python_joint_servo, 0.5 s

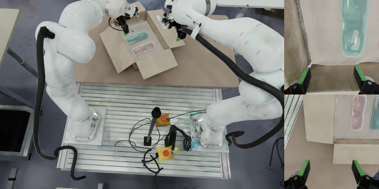R joints 19 -13 13 -117 9 106 -87, 401 -113 260, -4 9 -99, 87 49 1, 87. L joints -41 13 21 -113 -6 126 46, 560 198 84, 0 0 -100, -88 -48 0, 87. Camera -277 25 1095, 35 2 -94, 6 -100 0
right.servo_j([0.333, -0.235, 0.232, -2.048, 0.151, 1.842, -1.513])
right.gripper.move(0.087)
left.servo_j([-0.707, 0.224, 0.367, -1.964, -0.102, 2.196, 0.799])
left.gripper.move(0.087)

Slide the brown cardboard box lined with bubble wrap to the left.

right.servo_j([0.329, -0.267, 0.219, -2.054, 0.151, 1.811, -1.526])
left.servo_j([-0.652, 0.238, 0.374, -1.988, -0.121, 2.233, 0.877])
